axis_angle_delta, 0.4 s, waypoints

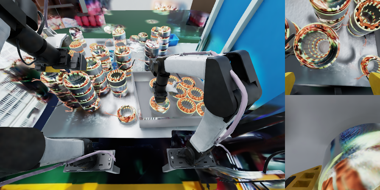R 294 -102 86, 1 2 -100, -99 -14 -1, 29. L 268 276 319, 47 0 -89, 2 -100 1, 94. Camera -75 1 567, 64 -2 -77, -2 -100 1

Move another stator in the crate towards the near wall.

right position: -2.9 -5.9 -2.5; rotation: -0.40 0.59 0.71 2.4; gripper: 0.0
left position: 0.0 0.0 0.0; rotation: 0.11 -0.98 -0.18 0.1; gripper: 9.4
